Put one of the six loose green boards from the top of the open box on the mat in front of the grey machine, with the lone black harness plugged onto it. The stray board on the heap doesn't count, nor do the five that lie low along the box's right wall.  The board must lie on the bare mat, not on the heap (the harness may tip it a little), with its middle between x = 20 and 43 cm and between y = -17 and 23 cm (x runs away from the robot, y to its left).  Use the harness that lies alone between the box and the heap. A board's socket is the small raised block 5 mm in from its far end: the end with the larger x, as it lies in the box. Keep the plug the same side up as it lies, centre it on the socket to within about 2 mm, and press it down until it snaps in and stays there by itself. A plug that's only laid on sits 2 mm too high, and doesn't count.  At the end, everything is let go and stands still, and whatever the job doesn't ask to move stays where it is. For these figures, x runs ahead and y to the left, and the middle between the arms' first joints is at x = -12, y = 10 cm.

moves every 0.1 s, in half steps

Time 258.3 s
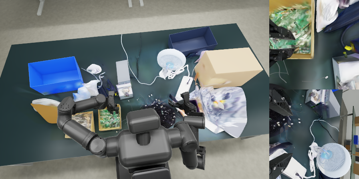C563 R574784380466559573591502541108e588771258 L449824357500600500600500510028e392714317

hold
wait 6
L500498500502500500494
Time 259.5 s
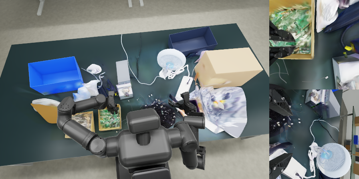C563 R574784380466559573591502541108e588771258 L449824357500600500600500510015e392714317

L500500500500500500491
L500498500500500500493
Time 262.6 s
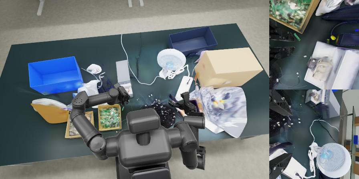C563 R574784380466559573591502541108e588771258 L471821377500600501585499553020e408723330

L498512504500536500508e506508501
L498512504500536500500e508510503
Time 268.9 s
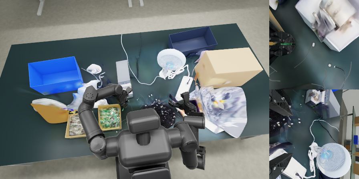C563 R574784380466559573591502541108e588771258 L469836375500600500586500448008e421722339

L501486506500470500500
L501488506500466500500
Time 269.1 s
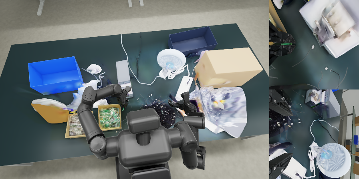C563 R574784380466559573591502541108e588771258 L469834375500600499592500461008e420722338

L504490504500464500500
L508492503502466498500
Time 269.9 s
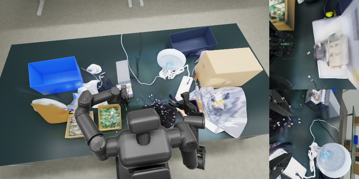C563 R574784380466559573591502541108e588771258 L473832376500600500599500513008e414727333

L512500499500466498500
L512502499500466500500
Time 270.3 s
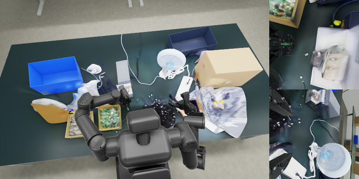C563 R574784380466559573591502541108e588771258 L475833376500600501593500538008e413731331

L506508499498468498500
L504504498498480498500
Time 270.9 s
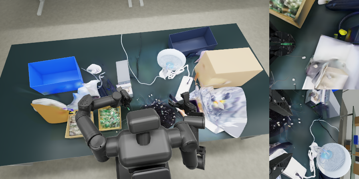C563 R574784380466559573591502541108e588771258 L475836376500600500584500554008e413734330

L504498500e501512494
hold
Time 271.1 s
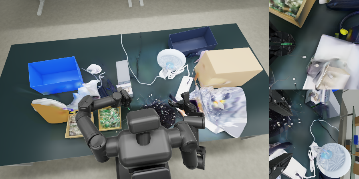C563 R574784380466559573591502541108e588771258 L475836376500600500584500554008e413735329

hold
hold
hold
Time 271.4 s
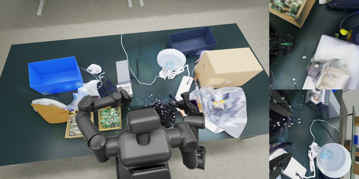C563 R574784380466559573591502541108e588771258 L475836376500600500584500554008e413735329

L500500502500500500514
L500500502500500500507
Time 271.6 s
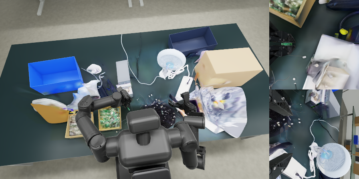C563 R574784380466559573591502541108e588771258 L475835376500600500584500554013e413735329

L500498502
L500494500
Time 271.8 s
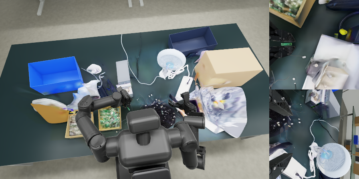C563 R574784380466559573591502541108e588771258 L475835376500600500584500554015e413735329

L500488500
L500482502
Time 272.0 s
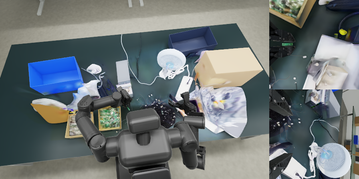C563 R574784380466559573591502541108e588771258 L475834376500600500584500554015e413735329

L507482513
L514482520
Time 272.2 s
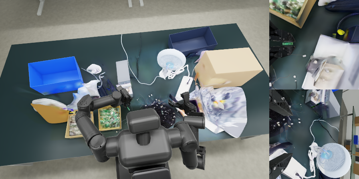C563 R574784380466559573591502541108e588771258 L476832377500600500584500554015e413734330

L519490526
L519496526
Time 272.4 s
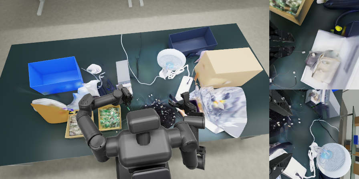C563 R574784380466559573591502541108e588771258 L478831380500600500584500554015e415734331

L516500522
L514500518
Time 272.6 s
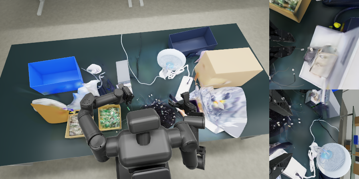C563 R574784380466559573591502541108e588771258 L479831382500600500584500554015e417734332

L511500513
L509502509
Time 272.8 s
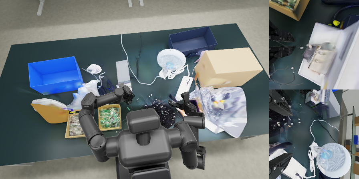C563 R574784380466559573591502541108e588771258 L480831383500600500584500554015e419734333

L505506507e508514499
L507508507e508516497
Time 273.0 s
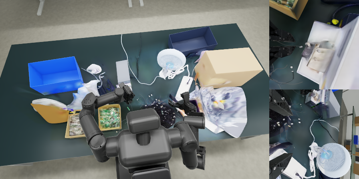C563 R574784380466559573591502541108e588771258 L480832384500600500584500554015e420735333

L508510503
L508508505
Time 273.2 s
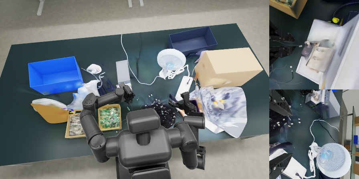C563 R574784380466559573591502541108e588771258 L481833384500600500584500554015e420736333

L506508505
L504504502
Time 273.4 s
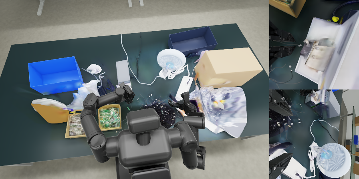C563 R574784380466559573591502541108e588771258 L481833385500600500584500554015e421736333

hold
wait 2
L502504500
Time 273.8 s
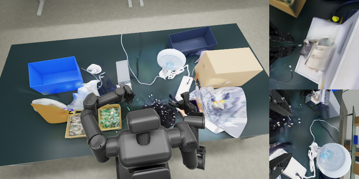C563 R574784380466559573591502541108e588771258 L481833385500600500584500554015e421736333

L502508500
L502510500
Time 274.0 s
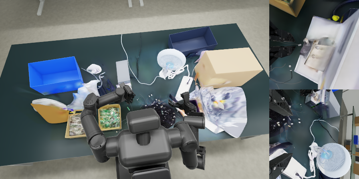C563 R574784380466559573591502541108e588771258 L481834385500600500584500554015e422737333

L502508500
L502508500
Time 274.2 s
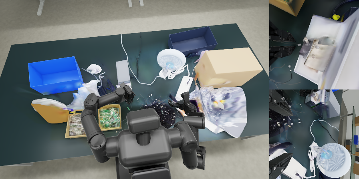C563 R574784380466559573591502541108e588771258 L482835385500600500584500554015e422737333

L500508498
L500510498
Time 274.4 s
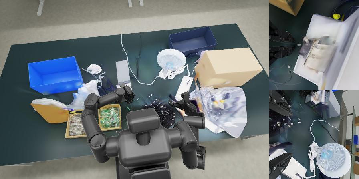C563 R574784380466559573591502541108e588771258 L482835385500600500584500554015e422737333

L500510500
L500508500
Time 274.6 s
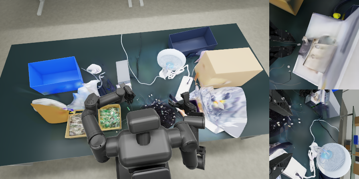C563 R574784380466559573591502541108e588771258 L482836385500600500584500554015e423737333

L500500500
hold
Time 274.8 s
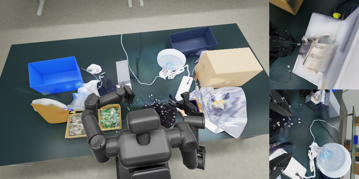C563 R574784380466559573591502541108e588771258 L482836385500600500584500554015e423737333

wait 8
L500500500500500500495
L500500500500500500495
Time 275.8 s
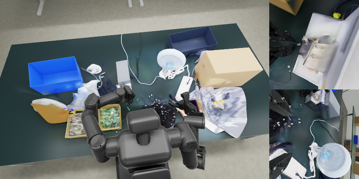C563 R574784380466559573591502541108e588771258 L482836385500600500584500554013e423737333

L500500502500500500494
L500500502500500500495
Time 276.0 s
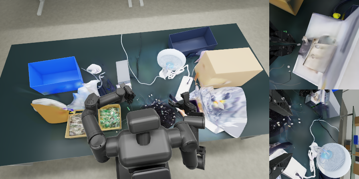C563 R574784380466559573591502541108e588771258 L482836385500600500584500554008e423737333

L502500500500500500495
L502500500500500500495
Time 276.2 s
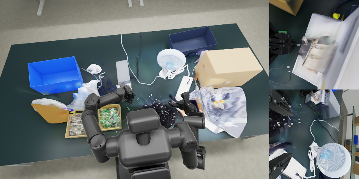C563 R574784380466559573591502541108e588771258 L482836385500600500584500554002e423737333

hold
hold
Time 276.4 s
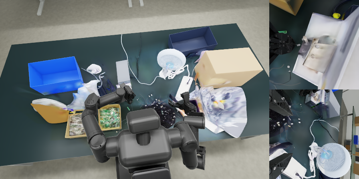C563 R574784380466559573591502541108e588771258 L482836385500600500584500554002e423737333

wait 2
L500496500500500498506
L500492500
L500484500
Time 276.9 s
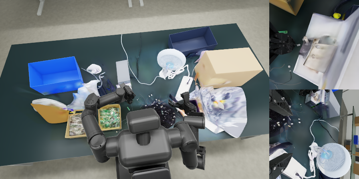C563 R574784380466559573591502541108e588771258 L482835385501600500584500554002e422737333

L500478500
L495478487
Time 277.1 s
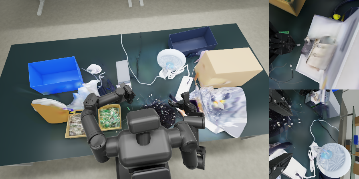C563 R574784380466559573591502541108e588771258 L482833384501600500584499554002e421736333

L493478475498500500500
L490486461494500497500
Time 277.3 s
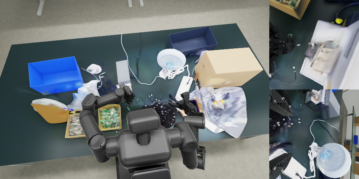C563 R574784380466559573591502541108e588771258 L481832381501600498584500554002e419736332

L492492459492500495500
L490496461494500495500
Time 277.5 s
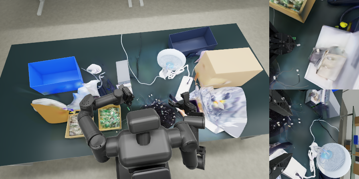C563 R574784380466559573591502541108e588771258 L480831377503600496584500554002e416736330

L494496477
L496498481498498498500
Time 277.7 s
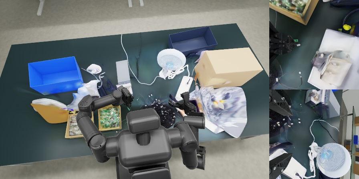C563 R574784380466559573591502541108e588771258 L480831375504600495584500554002e414736329

L496500481496498498500
L494502479
